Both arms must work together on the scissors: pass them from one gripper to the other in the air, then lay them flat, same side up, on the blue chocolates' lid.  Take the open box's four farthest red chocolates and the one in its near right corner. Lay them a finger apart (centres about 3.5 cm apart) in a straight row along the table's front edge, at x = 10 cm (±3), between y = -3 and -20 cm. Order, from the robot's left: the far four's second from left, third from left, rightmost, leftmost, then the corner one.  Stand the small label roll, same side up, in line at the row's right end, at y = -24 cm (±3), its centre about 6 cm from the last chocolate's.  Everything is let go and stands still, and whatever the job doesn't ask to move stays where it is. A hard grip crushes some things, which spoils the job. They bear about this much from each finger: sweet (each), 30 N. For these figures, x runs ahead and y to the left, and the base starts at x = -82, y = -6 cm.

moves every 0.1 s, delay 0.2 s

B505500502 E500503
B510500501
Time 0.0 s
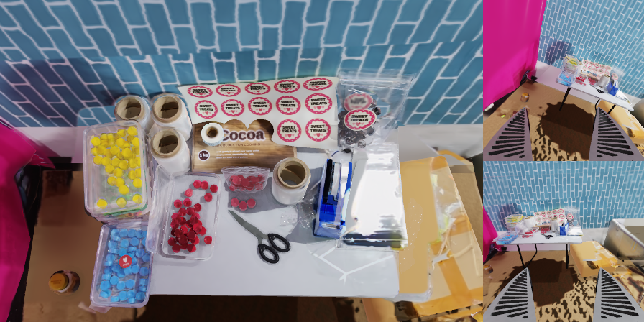C569 R544688132497535594600502502119e528638000 L419688134500534594593466513119e435639000 E500533

B515500500
B519500500
B521500500
B522499500
B522499500
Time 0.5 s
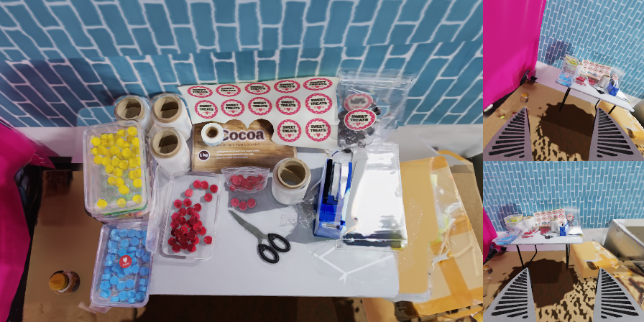C569 R544688135497535594600502502119e528638000 L419688137500534594593466513119e435639000 E500533

B522499500
B522499500
B522499500
B522499500
B522499500
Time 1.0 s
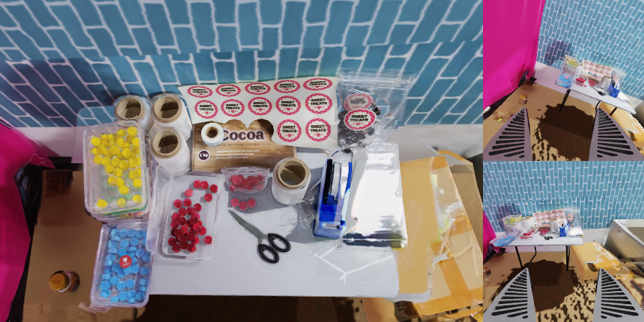C569 R544688141497535594600502502119e528638000 L419688143500534594593466513119e435639000 E500533

B522499500
B522499500
B522499500
B522499500
B521499500
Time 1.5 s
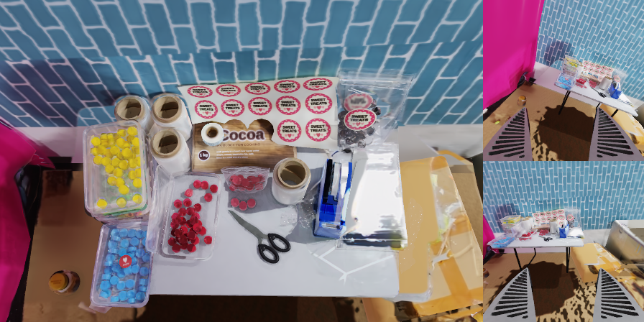C569 R544688148497535594600502502119e528638000 L419688149500534594593466513119e435639000 E500533

B521498500
B522498500
B522498500
B522498500
B522498500
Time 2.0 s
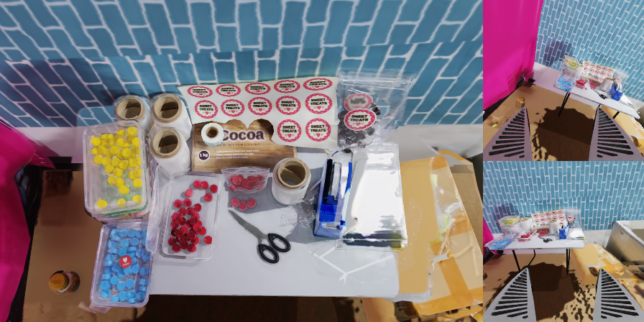C569 R544688154497535594600502502119e528638000 L419688155500534594593466513119e435639000 E500533

B522498500
B522498501
B522498501
B522498500
B522497500
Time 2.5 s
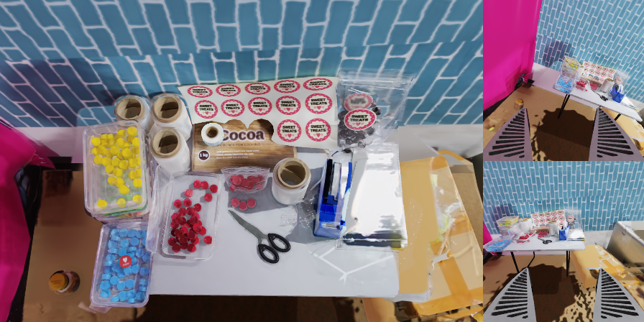C569 R544688160497535594600502502119e528638000 L419688161500534594593466513119e435639000 E500533

B522497500
B522497500
B522497500
B522497500
B522497500
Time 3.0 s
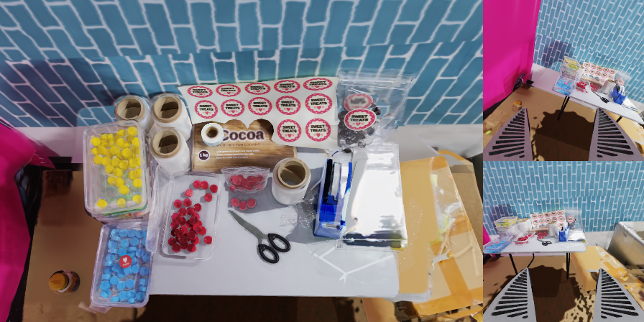C569 R544688166497535594600502502119e528638005 L419688167500534594593466513119e435639005 E500533

B522497500
B522497500
B522497500
B522497500
B522497500
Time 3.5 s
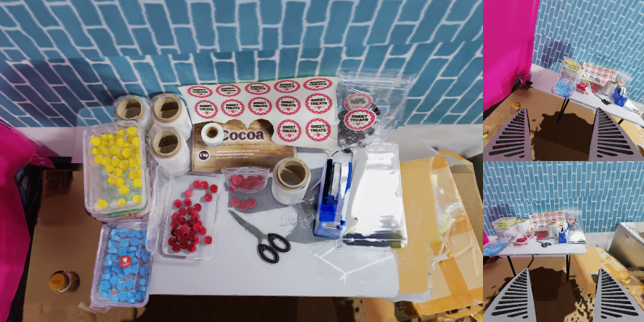C569 R544688172497535594600502502119e528638011 L419688173500534594593466513119e435639011 E500533

B522497500
B522497500
B522497500
B522497500
B522497500
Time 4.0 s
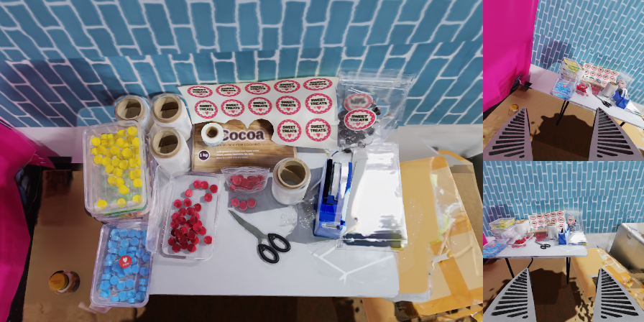C569 R544688178497535594600502502119e528638017 L419688179500534594593466513119e436639017 E500533

B522497500
B522497500
B522497500
B522497500
B522497500
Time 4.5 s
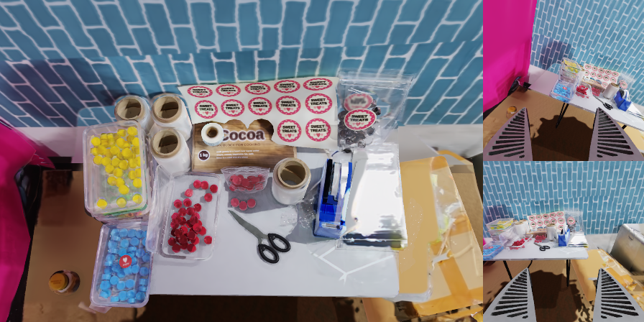C569 R544688184497535594600502502119e528638023 L419688186500534594593466513119e436639023 E500533

B522497500
B522497500
B521497500
B521497500
B521497500
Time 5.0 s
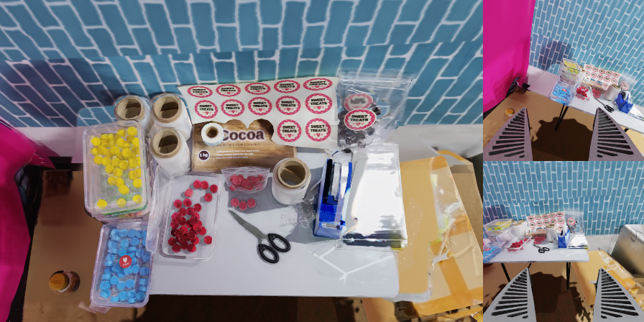C569 R544688190497535594600502502119e529638029 L419688192500534594593466513119e436639029 E500533

B522497500
B522497500
B522497500
B522497500
B522497500
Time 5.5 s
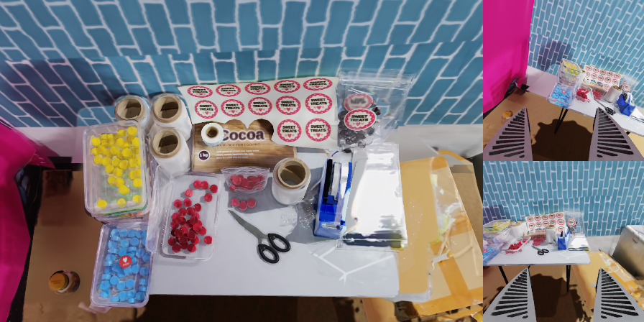C569 R544688196497535594600502502119e529638035 L419688198500534594593466513119e436639035 E500533

B522497500
B522497501
B522497500
B522497500
B522497500
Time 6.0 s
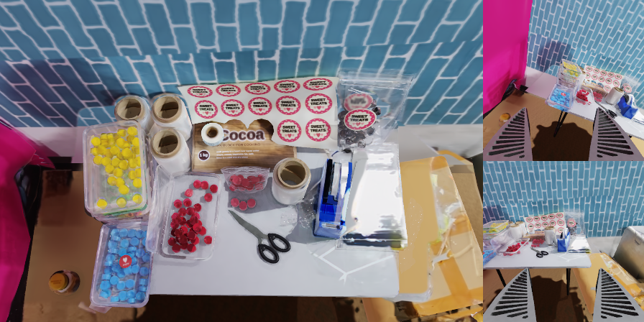C569 R545688202497535594600502502119e529638041 L419688204500534594593466513119e436639041 E500533

B522497500
B522497500
B522497500
B522498500
B522498500
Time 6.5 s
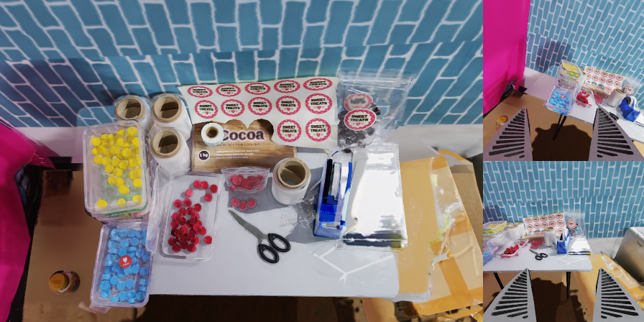C569 R545688208497535594600502502119e529638047 L419688210500534594593466513119e436639047 E500533

B522497500
B522497500
B522497500
B522497501
B522497501
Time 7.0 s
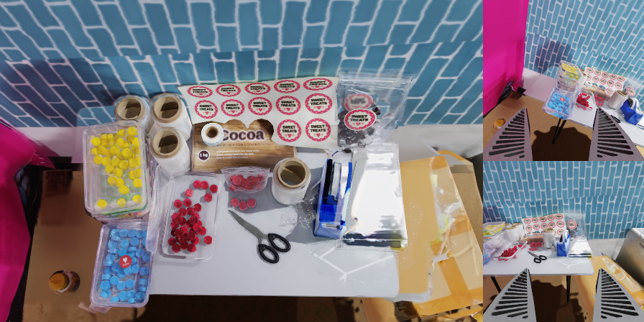C569 R545688214497535594600502502119e529638054 L419688216500534594593466513119e436639053 E500533

B522497500
B522497500
B522497500
B522497500
B522497500
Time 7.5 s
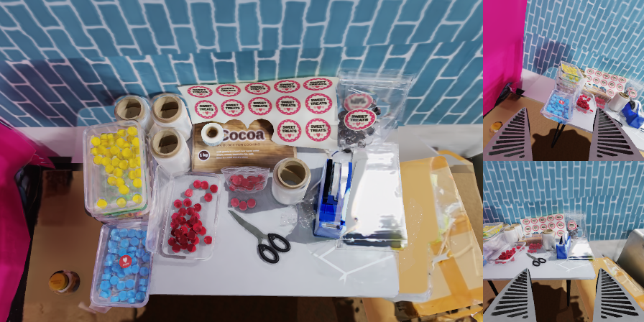C569 R545688221497535594600502502119e529638060 L419688222500534594593466513119e436639059 E500533

B522497500
B522497500
B522497500
B522497500
B522497500
